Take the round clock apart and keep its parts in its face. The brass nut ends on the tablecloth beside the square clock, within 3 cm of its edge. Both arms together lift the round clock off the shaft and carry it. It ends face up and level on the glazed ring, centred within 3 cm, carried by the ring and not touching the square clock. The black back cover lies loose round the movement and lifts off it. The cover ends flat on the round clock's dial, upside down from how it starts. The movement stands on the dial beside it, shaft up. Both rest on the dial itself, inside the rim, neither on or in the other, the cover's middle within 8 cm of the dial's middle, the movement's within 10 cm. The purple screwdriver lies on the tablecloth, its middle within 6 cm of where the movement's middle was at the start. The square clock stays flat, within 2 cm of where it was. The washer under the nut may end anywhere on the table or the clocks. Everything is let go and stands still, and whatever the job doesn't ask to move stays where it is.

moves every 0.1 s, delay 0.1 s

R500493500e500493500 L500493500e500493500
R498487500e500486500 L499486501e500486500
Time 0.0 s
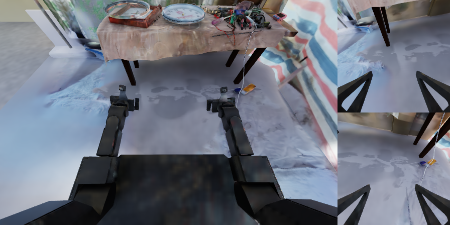C560 R577635349509554584599484500099e584609233 L443632349492552585599514501099e437610231

R497481500e499480500 L499479501e500480500
R498475500e499474500 L500473500e500474500
R498470500e500469500 L500468500e500469500
R499466500e500465500 L500465501e500465500
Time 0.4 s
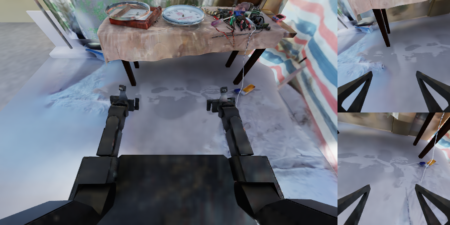C560 R577634349509554583599484500099e584609233 L443632349492553585599514501099e437609231

R498461500e499462500 L500460501e500461500
R498459501e498458500 L500457502e501458500
R498459501e498454500 L500456502e501454500
R499460501e498450500 L499456502e501450500
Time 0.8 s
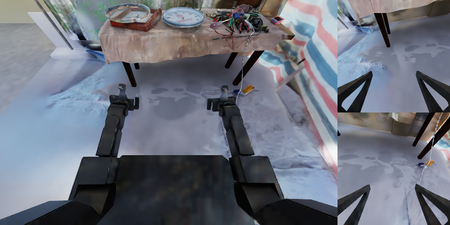C559 R574627351510555583599484499099e580605235 L442625352493553584599514500099e433606235

R499459501e498446500 L499456502e501446500
R498459501e496443499 L499456502e502442500
R498460501e495439499 L499456503e503438499
R498460501e494435499 L498455503e504435499
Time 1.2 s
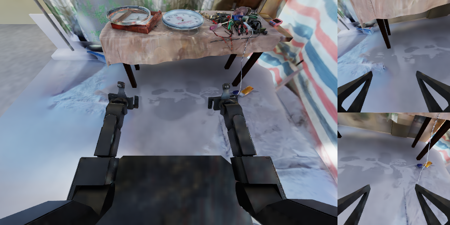C559 R578626350510555583599484498099e585607234 L445625351493554584599514499099e436608234

R499466501e493439498 L498461504e505438499
R498472502e491442498 L499467505e507441499
R499471502e490438498 L499466504e507438499
R499474501e490441498 L499469503e507441499
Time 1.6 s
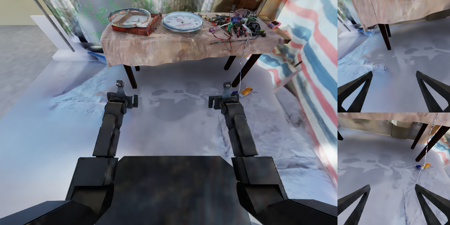C559 R573622349510554583599484499099e581604233 L440620349493553585599514500099e430605233

R499469501e490438498 L499465504e507437499
R498472501e490440498 L499469504e507440499
R498469501e490437498 L499464504e507436499
R499472501e490440498 L499467504e507439499
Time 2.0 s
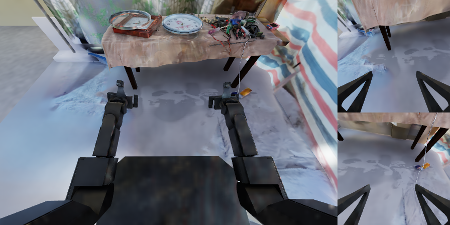C560 R577627347510555583599484499099e585610231 L444625347492553584599514500099e435611231

R498475502e490442498 L499470504e508442499
R499471502e490438498 L499466504e508438499
R499474501e490441498 L498469503e507441499
R499470501e490438498 L498465504e507437499
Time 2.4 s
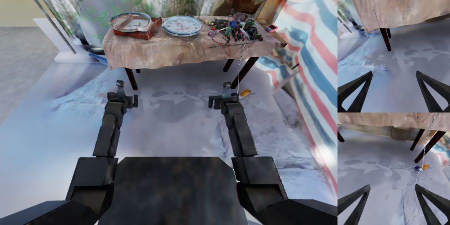C560 R575623348509554583599484499099e584606232 L442621348492553584599514500099e433607231

R498472501e490440498 L498469503e507440499
R499469501e490436498 L498464504e507436499
R499472501e490439498 L498468504e507439499
R499475502e490443498 L498470504e507442499
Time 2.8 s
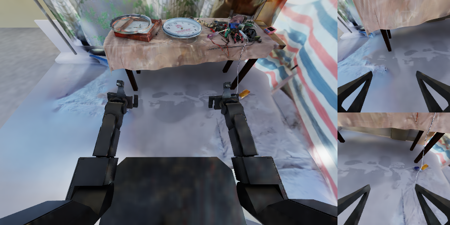C559 R575619356509555583599484500099e584602240 L442617355492553584599514501099e433602238

R499471501e490439498 L498466504e507438499
R498474501e490441498 L498469503e507441499
R498470501e490437498 L498465504e507437499
R499473501e490440498 L498469504e507440499
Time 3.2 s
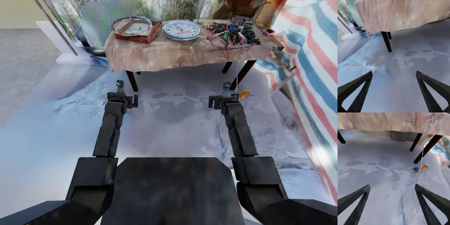C560 R574624348509554583599484500099e582607232 L441622347492553584599514500099e432607231

R499469501e490437498 L498464504e507436499
R499472501e490439498 L498468504e507439499
R499475502e490442498 L498470504e507442499
R499471501e490438498 L498466504e507438499
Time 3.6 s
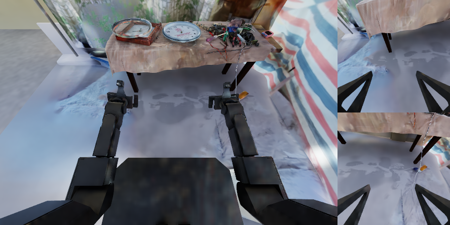C560 R574622348509554584599484499099e582605232 L441620348492553585599514500099e432606231

R499474501e490441498 L498469503e507441499
R499470501e490437498 L498465504e507437499
R499473501e490440498 L498469503e508440499
R499469501e490436498 L498465504e507436499
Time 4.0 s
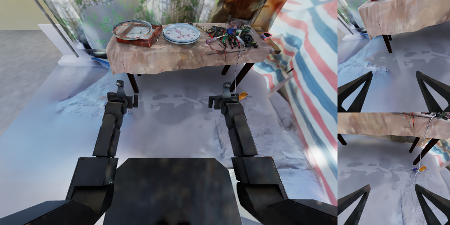C559 R572622347510554583599484498099e580605231 L439621348493553584599514499099e429606232

R499472501e490439498 L498468504e507439499
R499475502e490442498 L498471504e507442499
R499471502e490438498 L498467504e507438499
R499474501e490441498 L498470503e507441499
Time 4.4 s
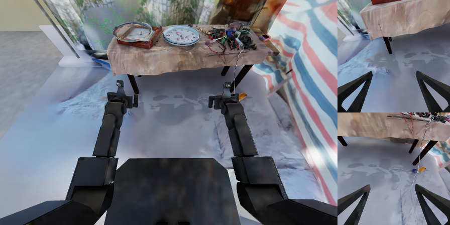C559 R571623351509554584599484500099e581605235 L438621350492553585599514501099e430606234

R499469501e490437498 L498465503e507437499
R499473501e490440498 L498469503e507440499
R499469501e490436498 L498465504e507436499
R499472501e490439498 L499468504e508439499
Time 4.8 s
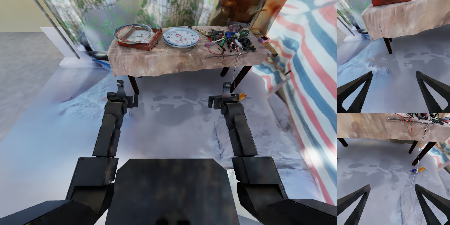C559 R575620350508555583599484501099e585603235 L442618348491553584599514501099e434604232

R499475501e490443498 L498471504e507442499
R499471501e490438498 L498467504e507438499
R499474501e490441498 L498470503e507441499
R499470501e490437498 L498465503e507437499
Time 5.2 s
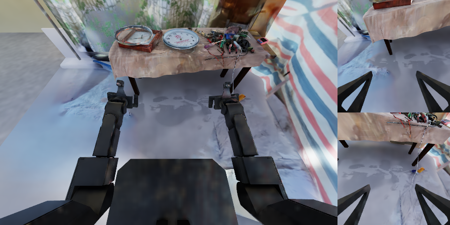C560 R572623347510554583599484499099e580606231 L439621347493553585599514500099e430606231

R499473501e490440498 L498469503e508440499
R499469501e490436498 L498465504e507436499
R499472501e490439498 L498468504e507439499
R499475502e490442498 L498471504e507442499
